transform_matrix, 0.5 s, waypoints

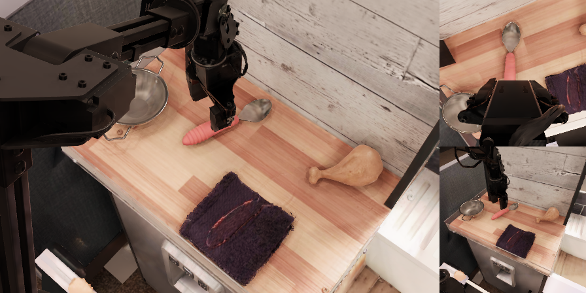R 330 98 67, -1 -2 -100, -33 -94 2, 45. Camera 42 -173 619, 39 35 -85, 66 -75 0
matrix: 0.944 -0.331 -0.006 0.330 -0.331 -0.943 -0.021 0.098 0.001 0.022 -1.000 0.067; gripper: 0.045

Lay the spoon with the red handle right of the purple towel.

matrix: 0.942 -0.335 -0.004 0.339 -0.335 -0.942 -0.013 0.102 0.000 0.013 -1.000 0.013; gripper: 0.044
